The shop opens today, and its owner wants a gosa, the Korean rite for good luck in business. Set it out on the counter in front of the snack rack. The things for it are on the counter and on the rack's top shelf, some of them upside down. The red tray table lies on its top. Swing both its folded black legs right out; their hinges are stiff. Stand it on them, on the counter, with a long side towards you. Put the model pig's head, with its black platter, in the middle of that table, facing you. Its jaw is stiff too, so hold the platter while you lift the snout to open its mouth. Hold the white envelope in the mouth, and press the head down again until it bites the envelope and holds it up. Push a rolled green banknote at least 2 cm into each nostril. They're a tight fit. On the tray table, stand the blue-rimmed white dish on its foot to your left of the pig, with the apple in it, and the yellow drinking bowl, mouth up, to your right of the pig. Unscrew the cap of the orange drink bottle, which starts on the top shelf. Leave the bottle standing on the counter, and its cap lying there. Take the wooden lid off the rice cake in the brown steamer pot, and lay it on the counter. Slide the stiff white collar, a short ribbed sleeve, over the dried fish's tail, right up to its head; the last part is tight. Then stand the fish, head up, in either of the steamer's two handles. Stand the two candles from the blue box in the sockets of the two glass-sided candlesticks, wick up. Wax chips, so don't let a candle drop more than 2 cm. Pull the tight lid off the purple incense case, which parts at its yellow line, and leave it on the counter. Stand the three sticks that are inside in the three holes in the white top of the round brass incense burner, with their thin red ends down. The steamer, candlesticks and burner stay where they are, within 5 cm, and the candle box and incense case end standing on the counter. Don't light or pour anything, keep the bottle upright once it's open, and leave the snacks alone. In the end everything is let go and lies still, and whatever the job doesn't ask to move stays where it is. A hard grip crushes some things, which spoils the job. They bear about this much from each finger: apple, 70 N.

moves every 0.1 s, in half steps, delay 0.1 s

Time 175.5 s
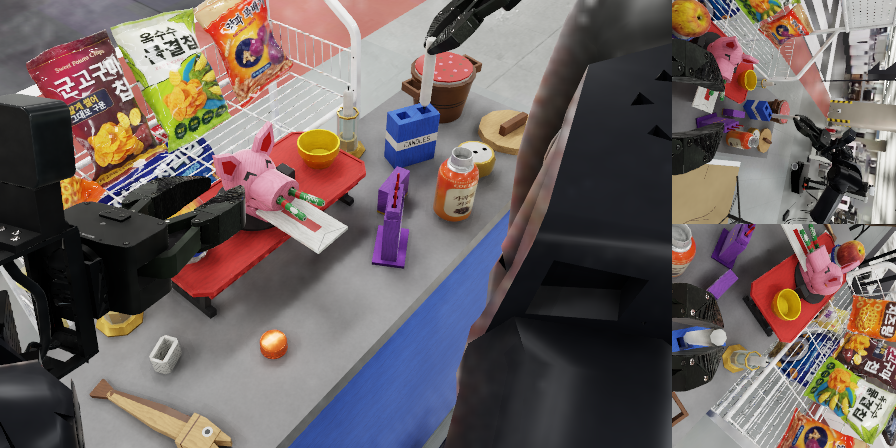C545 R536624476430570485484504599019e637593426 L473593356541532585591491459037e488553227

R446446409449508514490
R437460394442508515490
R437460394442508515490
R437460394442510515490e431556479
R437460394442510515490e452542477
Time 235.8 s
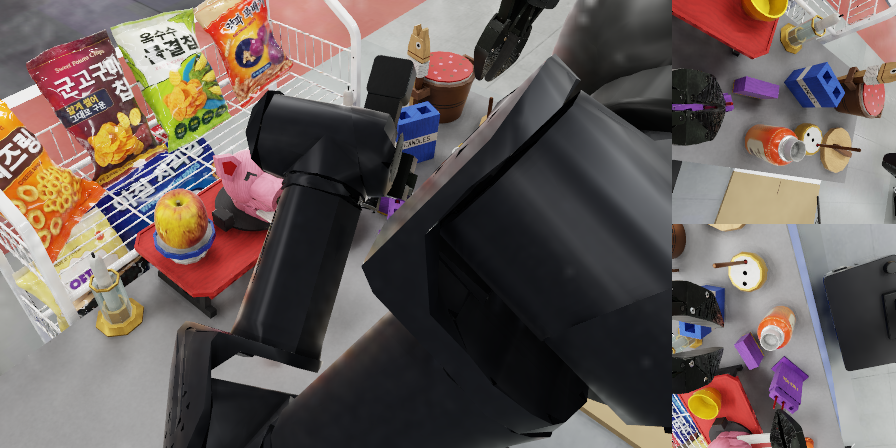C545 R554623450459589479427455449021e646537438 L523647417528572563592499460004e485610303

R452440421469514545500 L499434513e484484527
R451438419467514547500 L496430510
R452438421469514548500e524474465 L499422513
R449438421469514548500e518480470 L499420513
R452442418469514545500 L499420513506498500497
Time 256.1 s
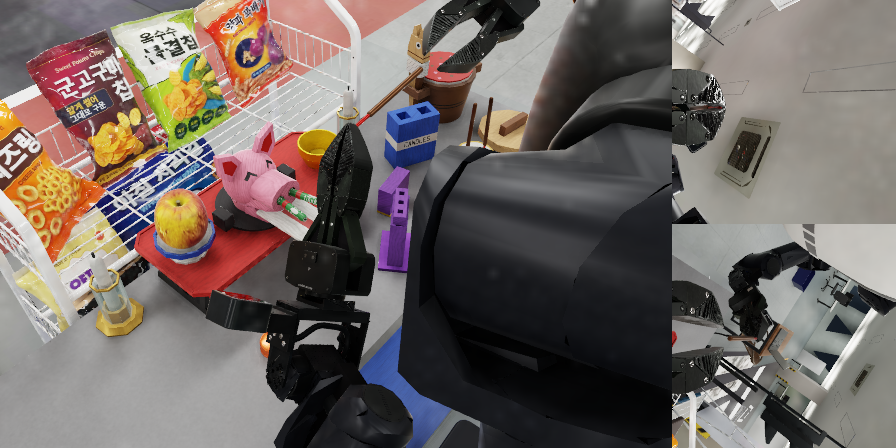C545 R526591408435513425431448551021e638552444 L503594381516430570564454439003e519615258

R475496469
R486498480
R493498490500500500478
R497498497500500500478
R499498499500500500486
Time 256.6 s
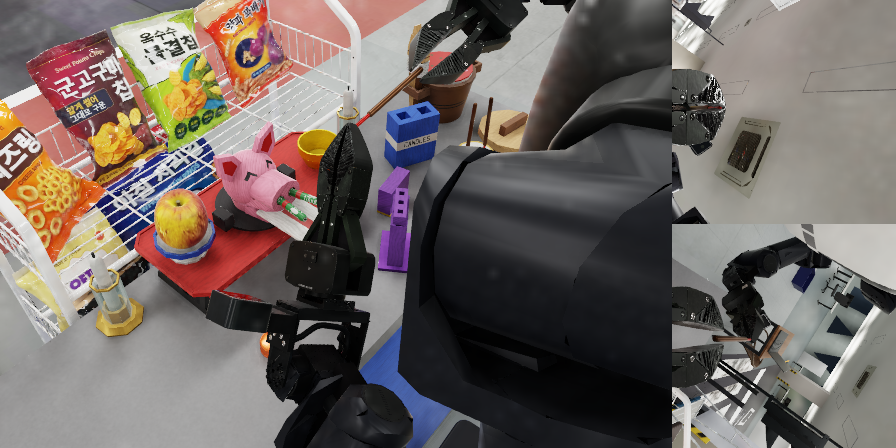C545 R522592402436513425430449550010e637553445 L503594381516430570564454439003e519615258

R500498500500500500494
R500498500500500500494
R500498500500500500494
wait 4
L499500501500500500522
L499500501500500500522
L500500500500500500518
L500500500500500500508
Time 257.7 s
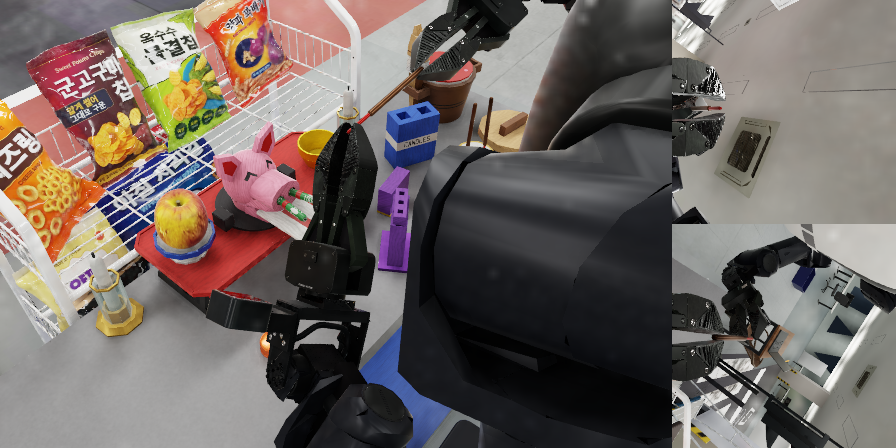C545 R522591402436513425430449550006e637553445 L503594381516430570564454439019e519615258

hold
hold
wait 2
L494518483
L492534466
R545524514511510477494 L489546458
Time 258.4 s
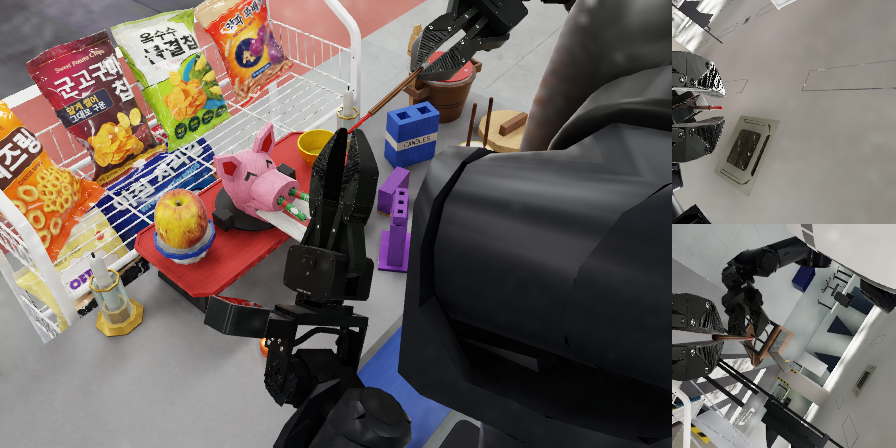C545 R522591402436513425430449550006e639551444 L503596379516430569564454438024e519615258

R590546528523520455494 L490546456
R602548537526522446494 L494528475
R595544536524522445494 L499510493
R579534551524524445494
R569526561524524448494
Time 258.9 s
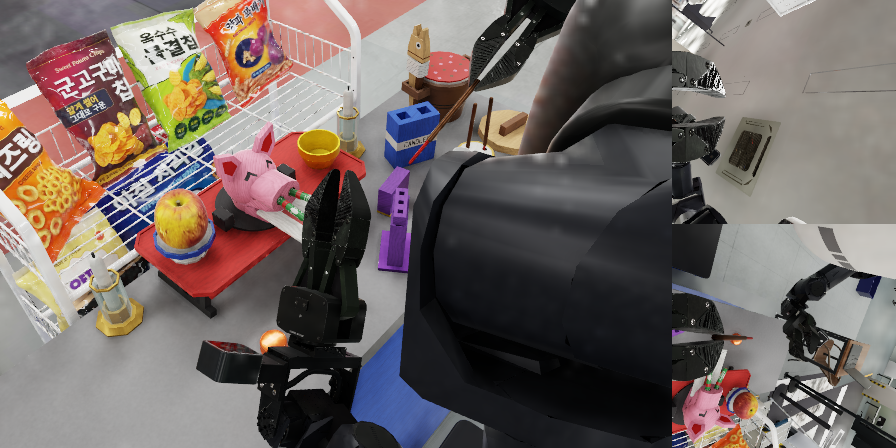C545 R543602412438554444423470556006e651524429 L501603373516430570564454439024e520613255

R559518574526524449494
R554512579524526448494e473414459
R551510585524528448494e459420473
R554512585524528448494
R538534592523528452494
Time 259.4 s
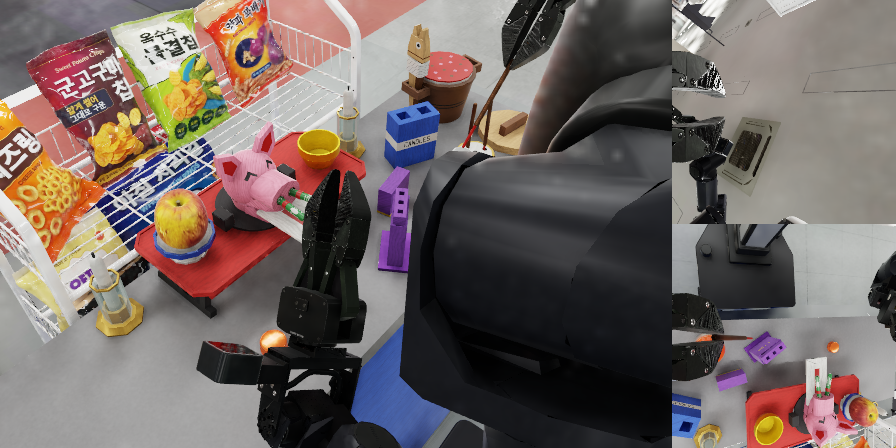C545 R559607433462589473431493572006e646504419 L501603372516430570564454439024e520613255

R525558599521528456494
R510578595517526463494
R500586591514522469494
R496588578511520475494
R496586572511518477494
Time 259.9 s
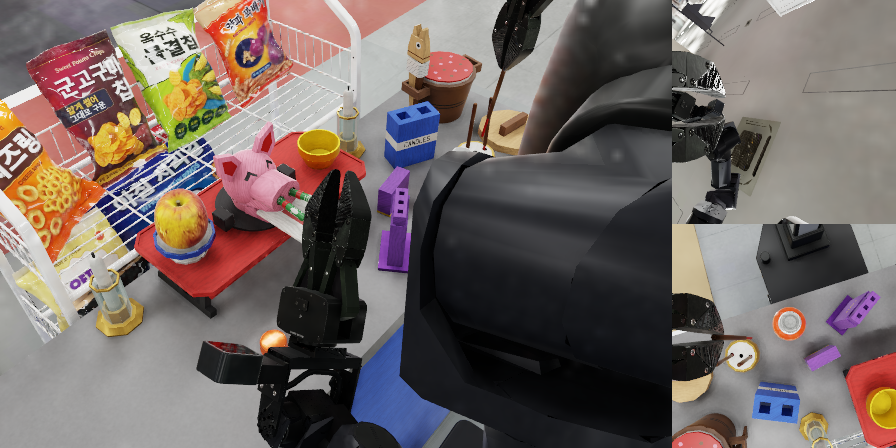C545 R564624458492600495450500587006e628504434 L501603372516430570564454439024e520613255

R496574544506510486494
R496562518501504493494
R500534506
R501510501
hold
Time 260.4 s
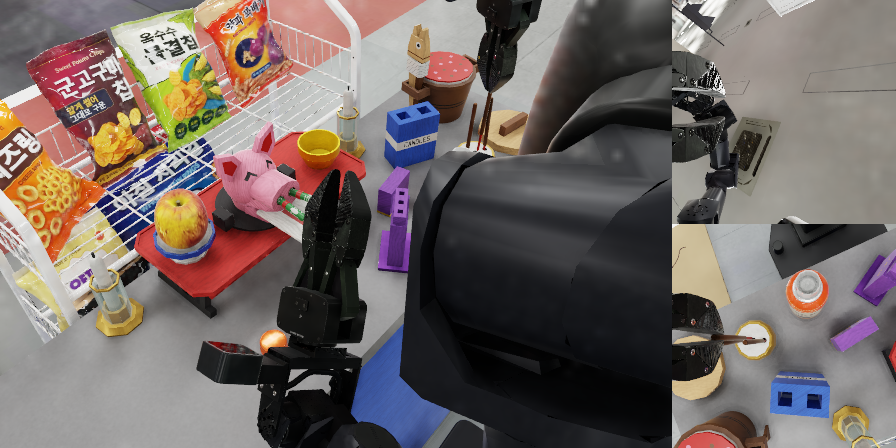C545 R563638466501600499456501590006e616513446 L501603372516430570564454439024e520613255

hold
R494502503501502499494
R490504504503502497494
R493504501
R497504500
hold
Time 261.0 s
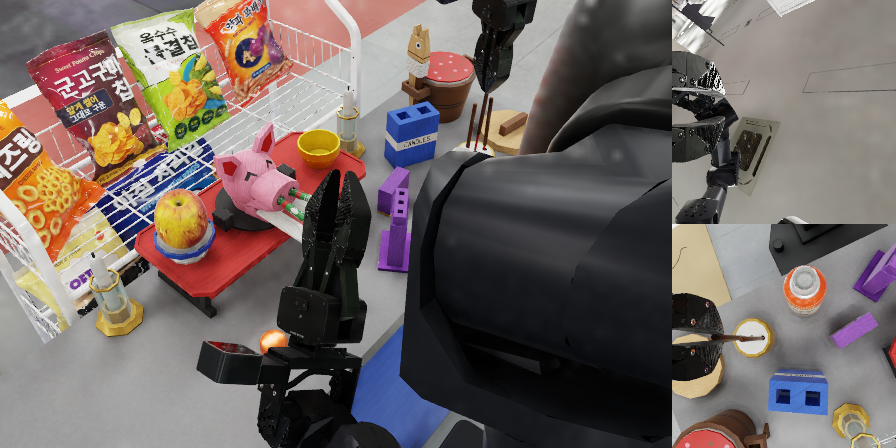C545 R562639466502600501457500590006e614513446 L501603372516430570564454439024e520613255

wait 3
R500500503
R501498501501502499494
hold
R500502500
R501506499
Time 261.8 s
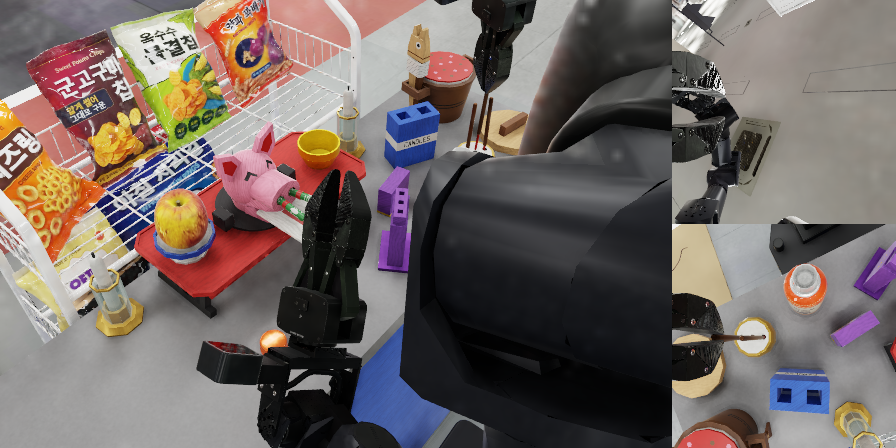C545 R562639467503600501458500591006e613513447 L501603372516430570564454439024e520613255

R500506500
R499508501
R499510501
R500510500
R500510500
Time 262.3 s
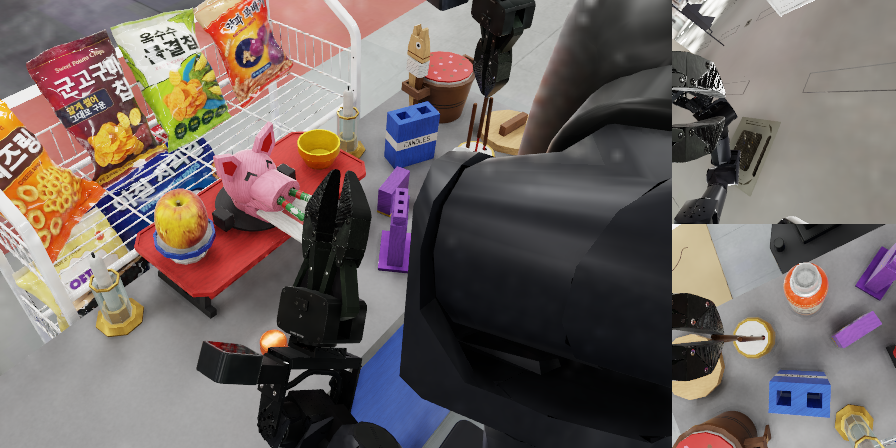C545 R562641467503600501457500591006e613514447 L501603372516430570564454439024e520613255

R499506501
hold
hold
hold
R500514500
R500530500
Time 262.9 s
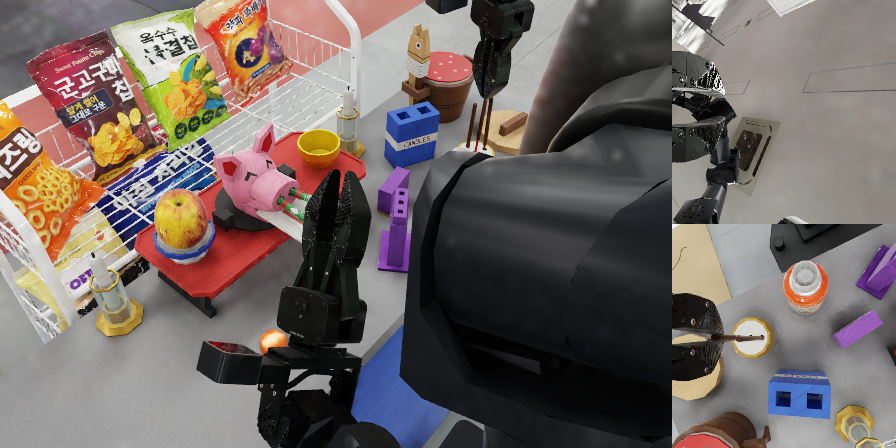C545 R562642467503600501458500591006e612515448 L501603372516430570564454439024e520613255

R500526500
R500514500
R500506500501500501516
R500502500501500501516
R501500499500500500513
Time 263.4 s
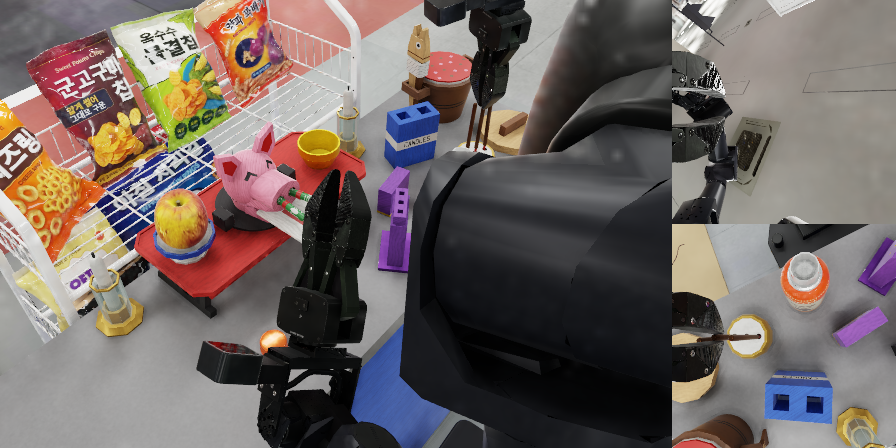C545 R562647467502600502458499591012e611517449 L501603372516430570564454439024e520613255

R503500500499500499506
hold
hold
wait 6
R493464496501502504500
R486426491500506508500
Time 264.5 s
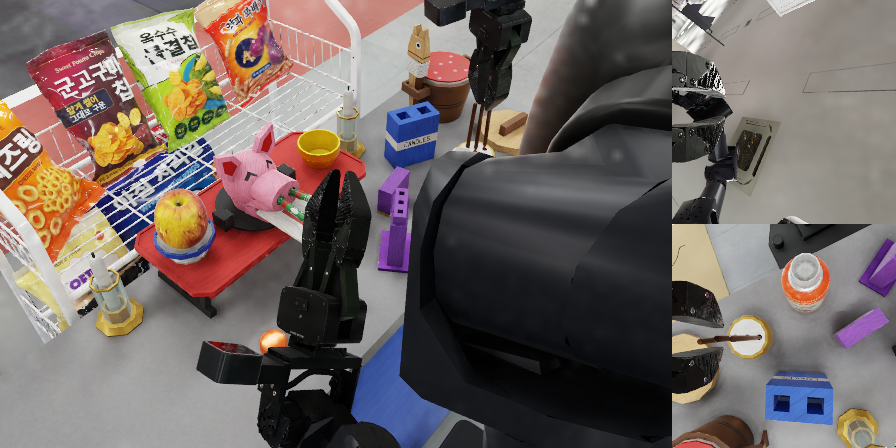C545 R562646467502600501458500591021e612517449 L501603372516430570564454439024e520613255

R452420477499520527500
R431434464497534542500
R458464474497520528500
R487486493500504508500
hold
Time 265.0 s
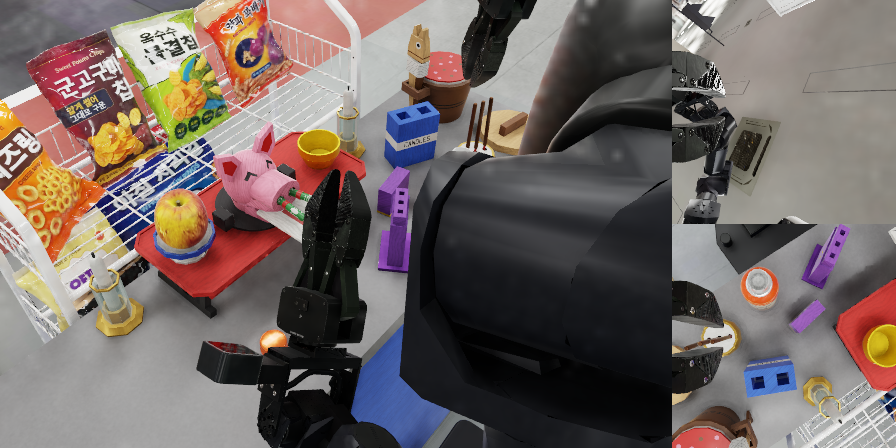C545 R553632462482598501474494596021e626516444 L501603372516430570564454439024e520613255

hold
hold
hold
hold
hold
